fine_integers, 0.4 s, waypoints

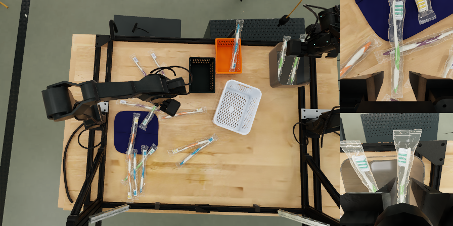R 301 -385 76, 15 0 -99, -2 -100 0, 26. L 79 209 57, -1 1 -100, 48 88 0, 42. Camera -48 154 873, 10 0 -100, 3 -100 0
30056,-38547,7600,-31306,322,-2310,2647,7910,20876,5652,-7799,-30329,-103,4187

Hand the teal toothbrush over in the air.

29082,-38094,12198,-31146,-223,-2531,2710,7940,20814,3203,-7749,-30278,-51,4214
